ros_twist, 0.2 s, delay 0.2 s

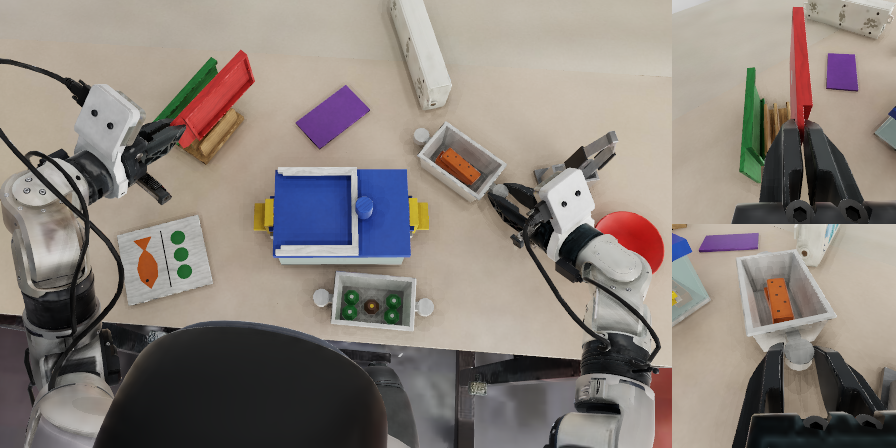R 353 -194 29, 60 65 -46, 73 -68 0, 20. L 334 202 119, 78 -41 -47, -50 -86 -9, 4. Camera 76 -27 682, 30 5 -95, 17 -99 0

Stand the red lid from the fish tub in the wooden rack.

right_twist: {linear: {x: 0.000, y: 0.000, z: 0.000}, angular: {x: 0.00, y: 0.00, z: 0.00}}
right_gripper: {position: 0.000}
left_twist: {linear: {x: 0.004, y: 0.023, z: -0.010}, angular: {x: -0.06, y: 0.17, z: 0.12}}
left_gripper: {position: 0.000}
